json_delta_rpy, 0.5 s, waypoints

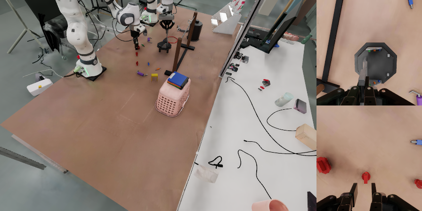R 187 -143 90, 0 1 -100, 66 -75 -1, 29. L 397 50 210, 9 2 -100, -93 -34 -10, 6. Camera 861 -1149 871, -22 54 -81, 89 44 6

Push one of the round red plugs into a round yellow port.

{"right": {"position": {"x": -0.1, "y": 0.1, "z": 0.3}, "rotation": {"roll": 0.1, "pitch": 0.0, "yaw": 0.0}}, "left": {"position": {"x": -6.1, "y": 17.8, "z": 42.1}, "rotation": {"roll": -5.4, "pitch": 14.7, "yaw": 11.7}, "grip": 0.00}}
